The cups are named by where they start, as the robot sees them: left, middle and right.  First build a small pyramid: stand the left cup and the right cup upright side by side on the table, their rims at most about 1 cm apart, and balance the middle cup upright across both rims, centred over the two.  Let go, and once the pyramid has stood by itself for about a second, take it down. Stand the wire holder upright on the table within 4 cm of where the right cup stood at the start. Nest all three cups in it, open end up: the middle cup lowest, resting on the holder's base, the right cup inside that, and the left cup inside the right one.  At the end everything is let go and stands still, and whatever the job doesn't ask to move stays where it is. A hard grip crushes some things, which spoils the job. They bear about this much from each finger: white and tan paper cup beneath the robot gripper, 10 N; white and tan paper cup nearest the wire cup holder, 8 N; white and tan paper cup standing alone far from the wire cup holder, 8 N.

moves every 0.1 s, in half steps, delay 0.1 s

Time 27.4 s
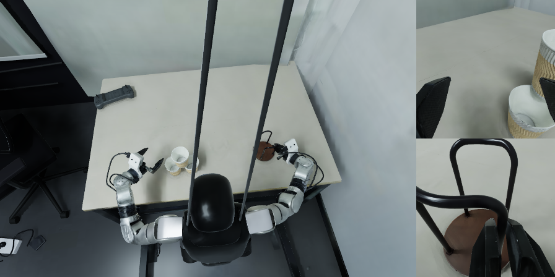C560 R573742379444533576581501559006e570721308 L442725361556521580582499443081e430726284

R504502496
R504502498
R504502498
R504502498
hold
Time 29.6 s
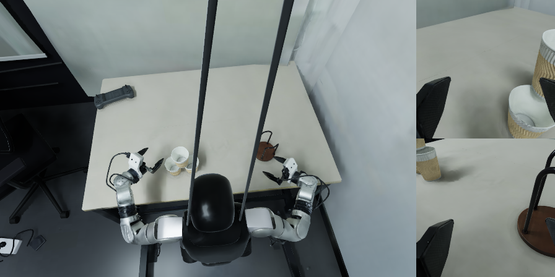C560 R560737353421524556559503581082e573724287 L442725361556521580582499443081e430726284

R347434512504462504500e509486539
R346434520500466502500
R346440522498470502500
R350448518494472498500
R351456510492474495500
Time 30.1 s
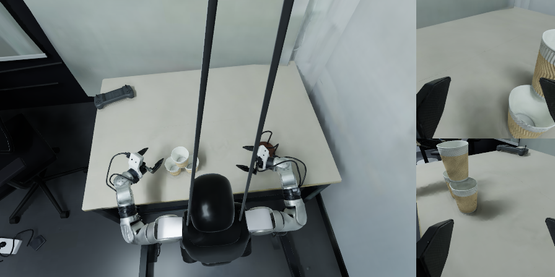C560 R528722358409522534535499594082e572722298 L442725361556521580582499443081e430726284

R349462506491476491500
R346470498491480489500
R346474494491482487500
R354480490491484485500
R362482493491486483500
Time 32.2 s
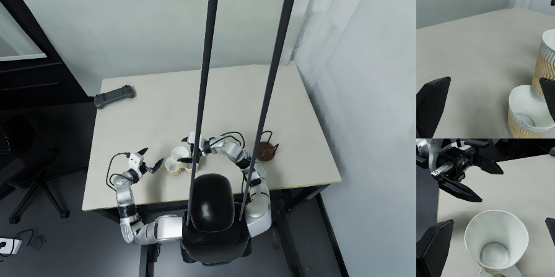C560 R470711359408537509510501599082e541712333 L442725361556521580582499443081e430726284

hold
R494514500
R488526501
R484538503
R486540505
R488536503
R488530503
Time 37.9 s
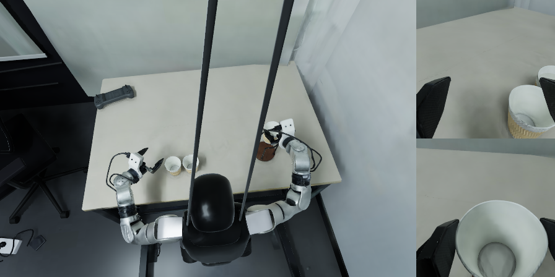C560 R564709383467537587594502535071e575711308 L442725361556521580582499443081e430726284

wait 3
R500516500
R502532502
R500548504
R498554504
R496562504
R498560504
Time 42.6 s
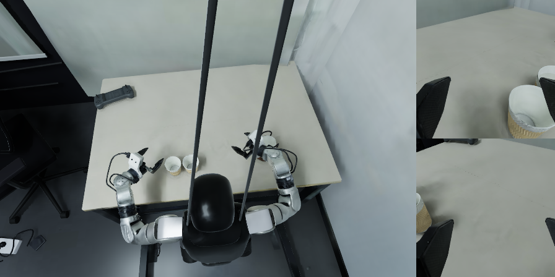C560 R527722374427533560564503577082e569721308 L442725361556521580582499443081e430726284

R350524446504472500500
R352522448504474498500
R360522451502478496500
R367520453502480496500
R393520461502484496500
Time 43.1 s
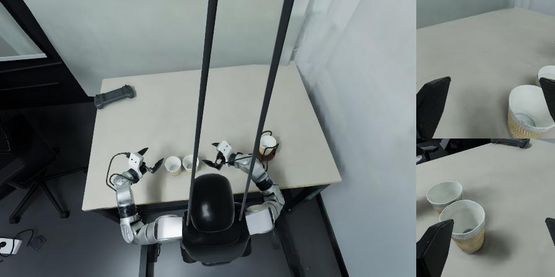C560 R494727363415530543546503589082e558728313 L442725361556521580582499443081e430726284

R412518471502488496500
R449522488502494496500
R468522497
R488512505
R490502503
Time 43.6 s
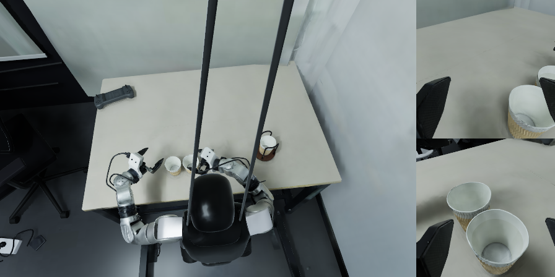C560 R481732358413532537540502592082e549731316 L442725361556521580582499443081e430726284

R494496502
R494494502
R496494502
R496494502
R496494502
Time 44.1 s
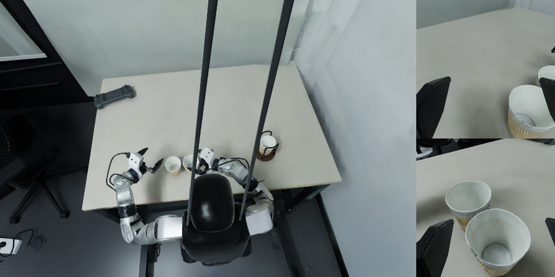C560 R480733358413532537540502592082e549731316 L442725361556521580582499443081e430726284

R498496502
hold
hold
hold
R494512502
R488524503
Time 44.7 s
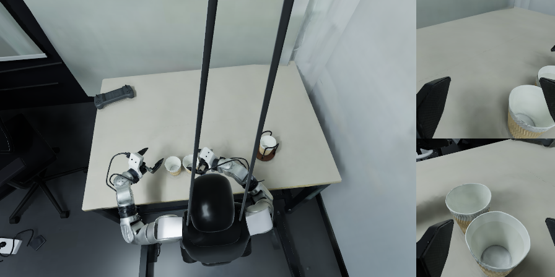C560 R480732359413532537540501592082e548731316 L442725361556521580582499443081e430726284

R485534507
R483540507
R486536505
R488530503
R492522501
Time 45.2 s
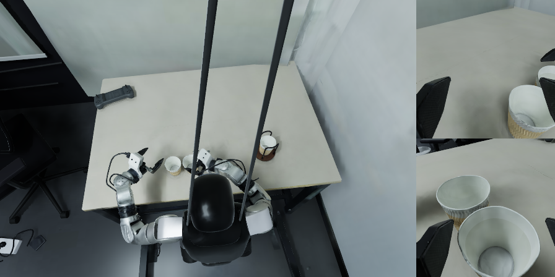C560 R477739360413531538540501592082e546732315 L442725361556521580582499443081e430726284

R494516500
R498510498
R498506498
R500504498
R500504498
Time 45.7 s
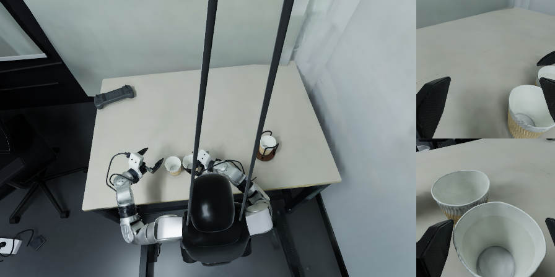C560 R476741361413532538540500592082e546733315 L442725361556521580582499443081e430726284

hold
R500502496
hold
hold
hold
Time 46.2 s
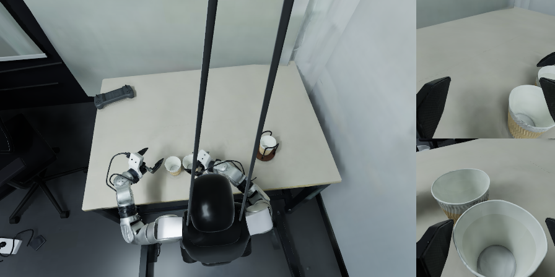C560 R476741361413532538540501592082e546733315 L442725361556521580582499443081e430726284

R500500498500500500487
R500500500500500500487
R500500500500500500492
hold
hold
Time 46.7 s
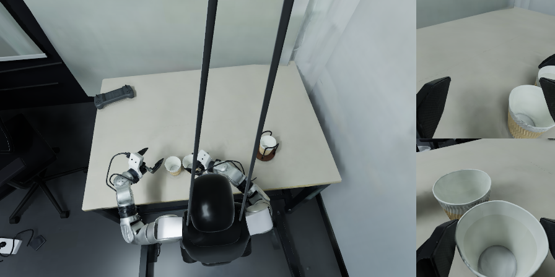C560 R476741360413531538540501592072e546733315 L442725361556521580582499443081e430726284

hold
R500486500
R500472500
R510460505
R520456506
R553456514498504502500
R577452520498506502500
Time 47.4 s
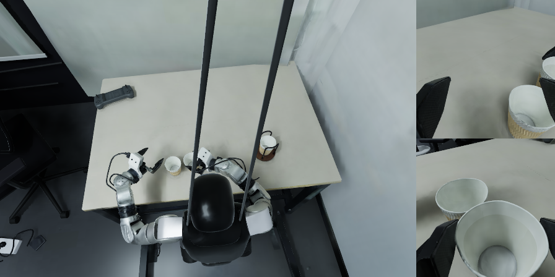C560 R478736361413532538540500592072e548731316 L442725361556521580582499443081e430726284

R610442531500510502500
R626436534500512504500
R637430539500516504500
R637422541500520506500
R637418545500526506500
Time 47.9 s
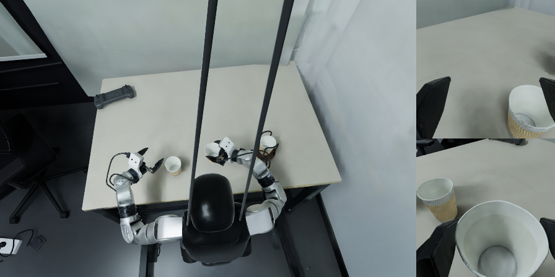C560 R503724368417533545548500588072e561724315 L442725361556521580582499443081e430726284

R639418547500532506500
R643422548500538506500
R645422548502542504500
R653434546502550504500
R659446543502556504500
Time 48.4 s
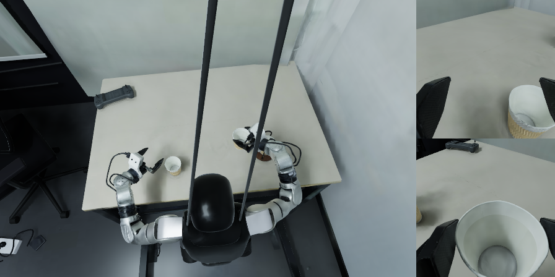C560 R533709377431533565569500573072e571714313 L442725361556521580582499443081e430726284

R652470534502560504500
R646486528502562502500
R615500519502550502500
R593502514502540500500
R557512509502524500500
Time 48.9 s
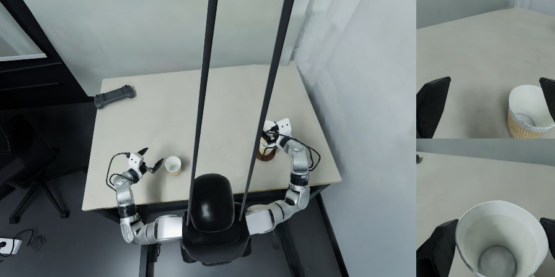C560 R559707382459532585591502542072e575712309 L442725361556521580582499443081e430726284

R532520505502512500500
R516512503504506500500
R512500503504504498500
R510492501
R510492501
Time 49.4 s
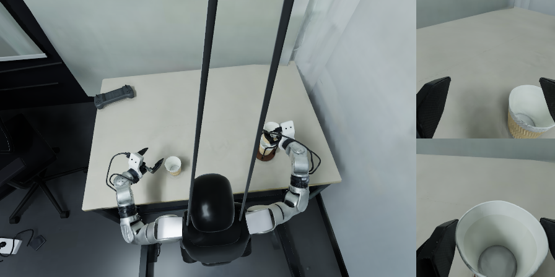C560 R563710383465532588593503536072e574714307 L442725361556521580582499443081e430726284

R510492501
R510492501
R510494501
R508496501
R504500500
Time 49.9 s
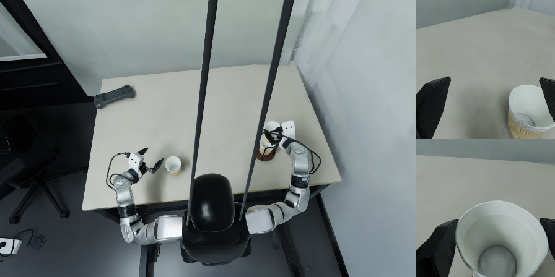C560 R564709383466531589593502535072e575714307 L442725361556521580582499443081e430726284

hold
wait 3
R500516500
R498534500
R496552500
R494560502
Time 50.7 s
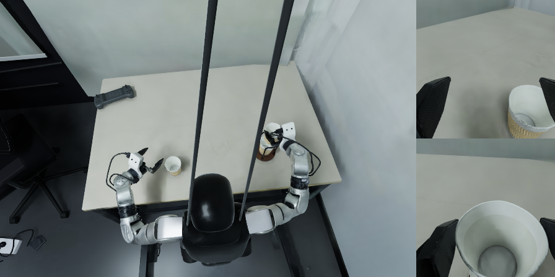C560 R565714383467532589594502534072e574716306 L442725361556521580582499443081e430726284

R494564502
R494568502
R494566502
R494560502
R494546502
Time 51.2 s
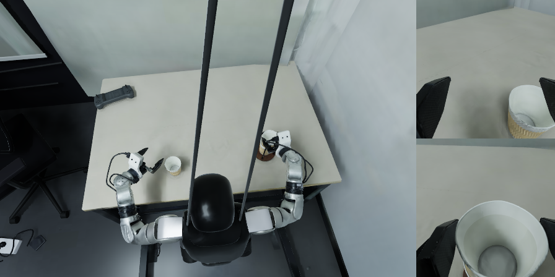C560 R565728383467532589594502534072e571722302 L442725361556521580582499443081e430726284

R496538500
R494528500
R494522500
R494514500
R496510498
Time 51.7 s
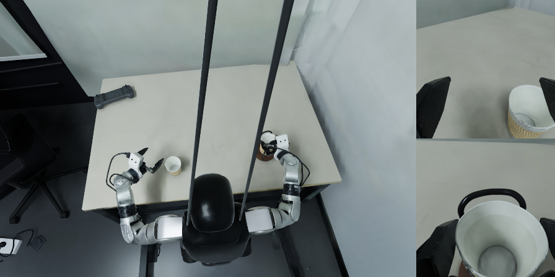C560 R565734383467531589594501534072e570725301 L442725361556521580582499443081e430726284

R496508498
R494508498
R494506500
R494506500
R494506498
R494506498
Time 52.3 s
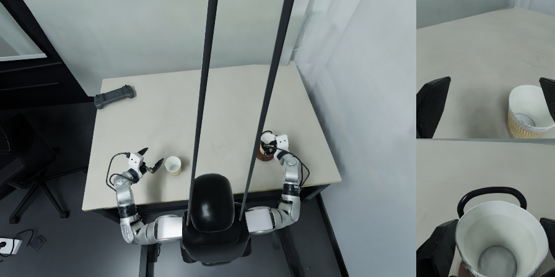C560 R565734383467531589594501534072e570725301 L442725361556521580582499443081e430726284

R496506498
R496506498
R496504498
R498504498
R498504498
R500504498
R500504498
R500504500
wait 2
R500502500498500500511
R500502500500500500511
R504476500504502500507
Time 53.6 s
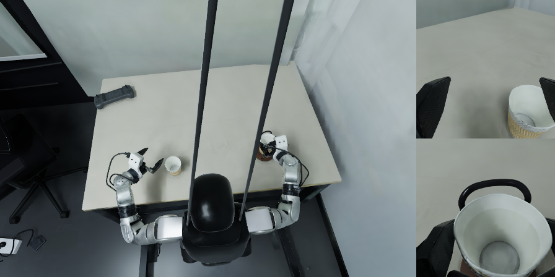C560 R564737382466534588594503535078e570725301 L442725361556521580582499443081e430726284

R506450502508502499500
R504438498
R498434496506498500500
R472440494506488500500
R446448494506478500500
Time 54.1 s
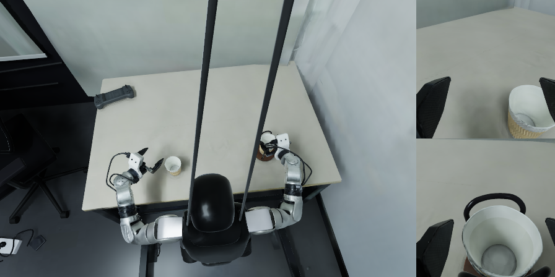C560 R564730381466533588593502535082e571723301 L442725361556521580582499443081e430726284

R405456488506462500500
R377464484504452500500
R354478474504448500500
R346490468502450500500
R341502459502452500500
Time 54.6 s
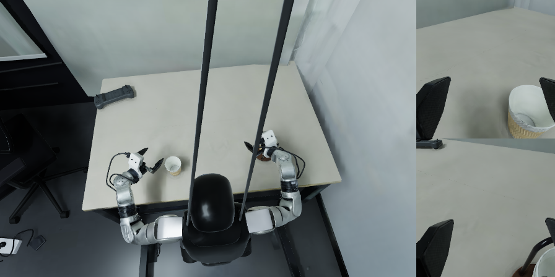C560 R542724378441531575579502561082e570722305 L442725361556521580582499443081e430726284

R341506455502456500500
R343512453502462500500
R343512453502464498500
R345512453502468498500
R349514454502472496500
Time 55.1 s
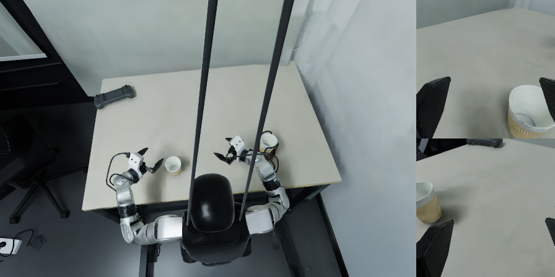C560 R507726369420530553556504583082e561727311 L442725361556521580582499443081e430726284

R349514454502476496500
R349512456504478496500
R361512463502482496500
R372514468502486494500
R398512476502490494500
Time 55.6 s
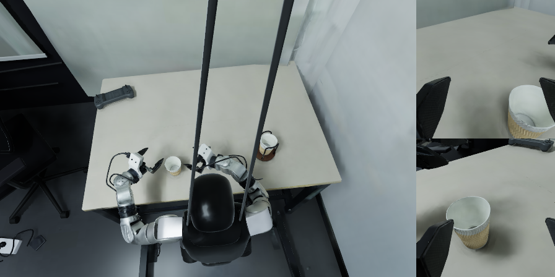C560 R475728360412530537540503592082e544730318 L442725361556521580582499443081e430726284

R417510481504492496500
R450512494504496498500
R468512501
R486504505
R490496501506498502500
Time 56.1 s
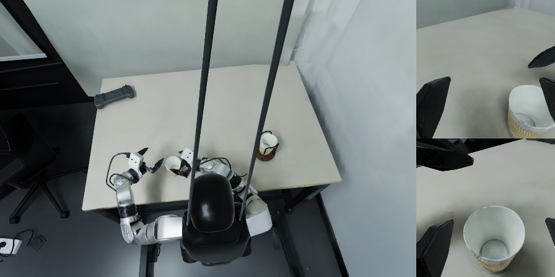C560 R462733357412534534537503593082e534730320 L442725361556521580582499443081e430726284

R492490499506498502500
R494488500
R496490502
R494488500
R494488500
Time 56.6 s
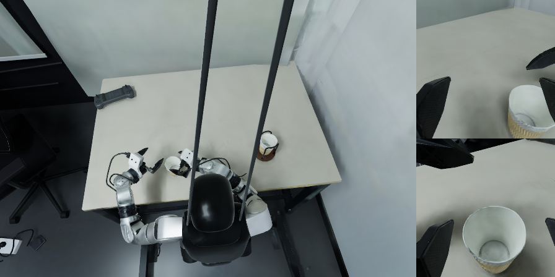C560 R461733357412533533536502593082e534730320 L442725361556521580582499443081e430726284

R496492500
R498494500
R498496500
hold
hold
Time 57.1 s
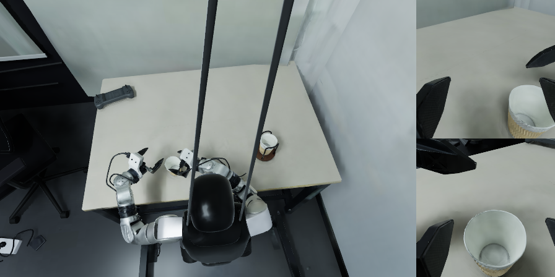C560 R461732357411532533536501593082e533730320 L442725361556521580582499443081e430726284

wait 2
R492512501
R484524503
R480536504
R481544507
R486540505
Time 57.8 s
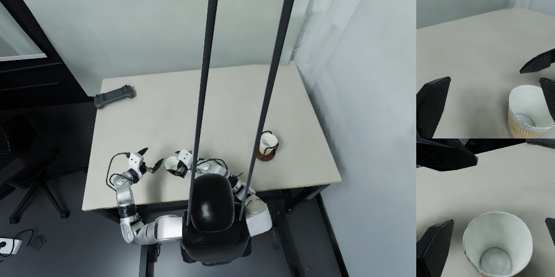C560 R458735357411531534536500593082e532730320 L442725361556521580582499443081e430726284

R490534505
R494524504
R496520502
R498514500
R498508498
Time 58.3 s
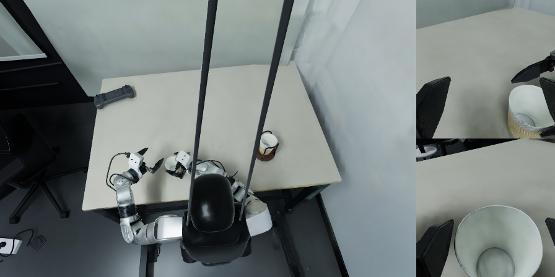C560 R456740359411531534536500593082e530730319 L442725361556521580582499443081e430726284

R500506498
R500506498
R500506498
R500506498
R500504498
R500504498
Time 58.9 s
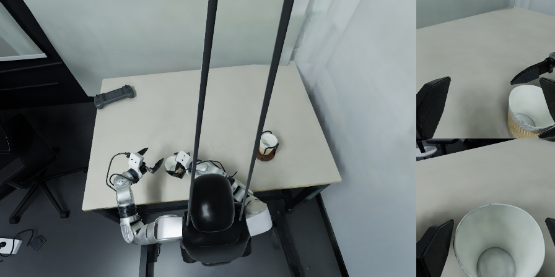C560 R456741359411532534536500593082e530730319 L442725361556521580582499443081e430726284

hold
hold
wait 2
R500500500500500500488
R500500500500500500488
R500500500500500500492
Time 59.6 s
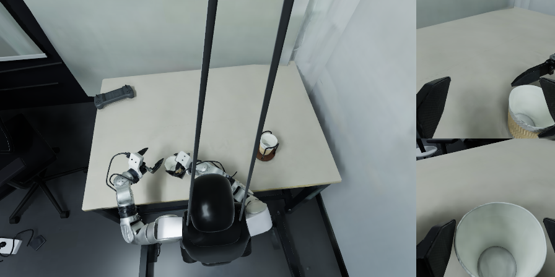C560 R456741358411532534536501593075e530731318 L442725361556521580582499443081e430726284

hold
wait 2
R500486500
R502472500
R510462503
R517460507
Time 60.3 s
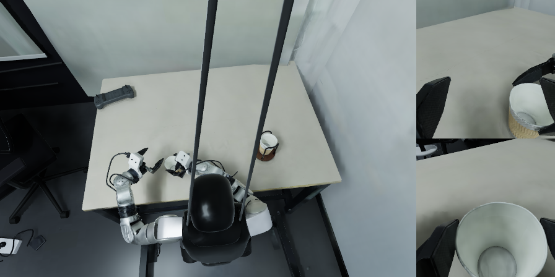C560 R456739358412532534536500593072e531730319 L442725361556521580582499443081e430726284

R547462518498504502500
R568460526
R599454536500504502500
R615452541500504502500
R629448544500506502500
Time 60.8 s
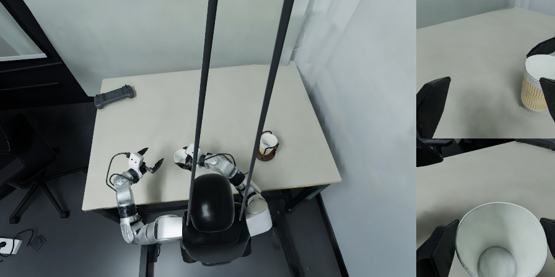C560 R470732364413533536538499592072e539728321 L442725361556521580582499443081e430726284

R631444543498508504500
R635442541498512504500
R635438539498516506500
R637436537500520506500
R638434535500522504500
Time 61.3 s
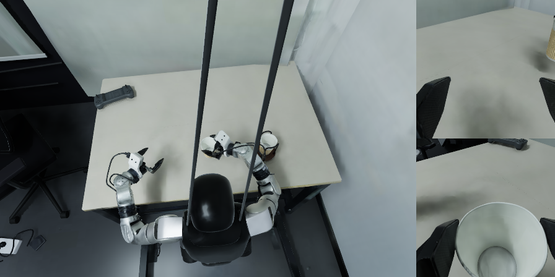C560 R499722373416533544546500589072e557722321 L442725361556521580582499443081e430726284

R640432531502526504500
R644432530500530504500
R646436528500536504500
R650438528500542504500
R653452524502550504500
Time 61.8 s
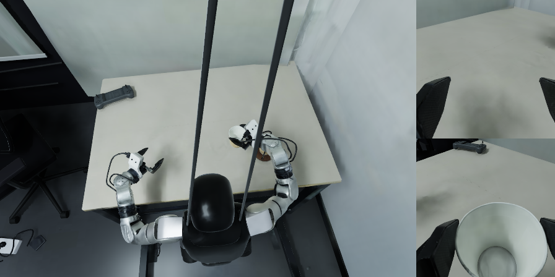C560 R529709379427533560564500577072e569714316 L442725361556521580582499443081e430726284

R657462523502558504500
R643476518502560504500
R633482517504560502500
R604494510504550502500
R582500507502540500500
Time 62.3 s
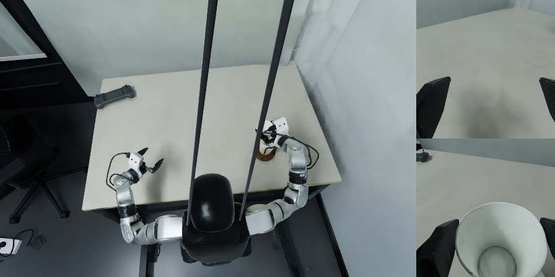C560 R556706382455532583588502547072e574712310 L442725361556521580582499443081e430726284

R548512504502522500500
R528518502502512498500
R514510501504506498500
R512496501
R510488499
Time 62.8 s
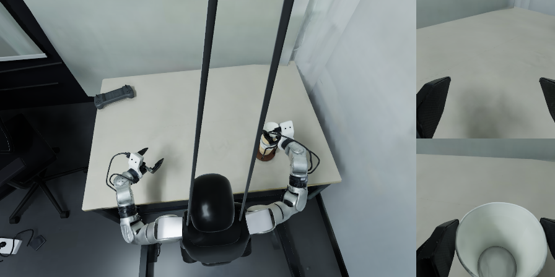C560 R563710383465532588593503536072e574715308 L442725361556521580582499443081e430726284

R512490499
R512490499
R510492499
R508494501
R506496500
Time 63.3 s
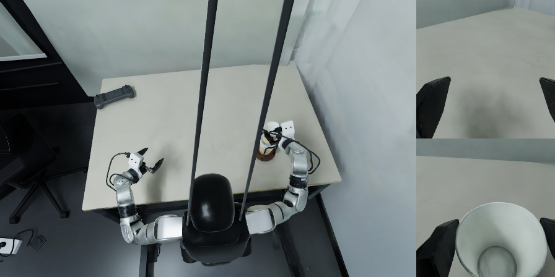C560 R563709383466531589594502535072e574715308 L442725361556521580582499443081e430726284

R504498500
hold
hold
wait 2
R500518500
R500538500
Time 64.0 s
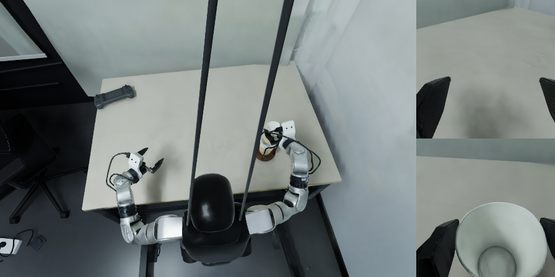C560 R564710383467531589594502534072e574715308 L442725361556521580582499443081e430726284

R498560502
R494568502
R494570502
R496570502
R496556502
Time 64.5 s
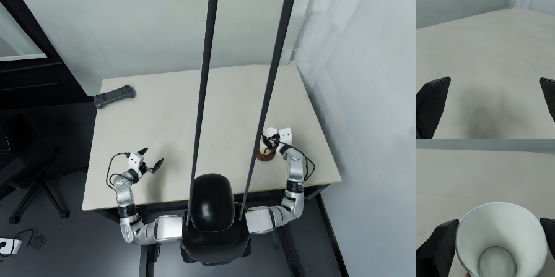C560 R565723383468531589594502533072e572721304 L442725361556521580582499443081e430726284

R496546502
R494530500
R494526500
R494516500
R494510500
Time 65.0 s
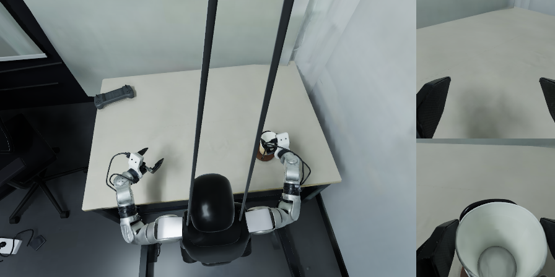C560 R565731383468531590594501533072e570725302 L442725361556521580582499443081e430726284

R494508498
R494506498
R494508498
R494508498
R496506498
R496506498
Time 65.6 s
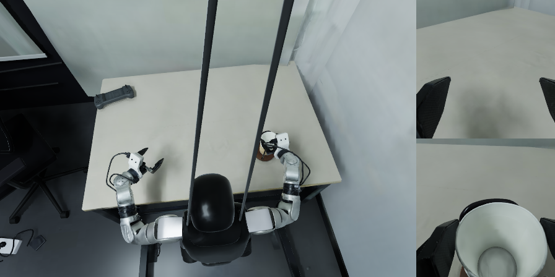C560 R565731383468530590594501533072e570725302 L442725361556521580582499443081e430726284

R496506498
R496506498
R498504498
R498504498
R500504500
R500504500
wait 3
R500502500498500500511
R500500500498500500511
R502480498500500500507
